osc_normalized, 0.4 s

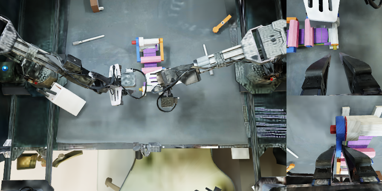R -28 -54 67, 26 -3 -97, -4 100 -4, 12. L -84 75 100, 4 -64 -77, -100 -5 -1, 19. Camera -291 28 1039, 18 1 -98, -1 -100 -1

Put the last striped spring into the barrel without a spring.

[0.000, -0.003, 0.000, 0.025, 0.010, -0.009, 1.00, 0.000, 0.000, 0.000, 0.000, 0.000, 0.000, 0.41]
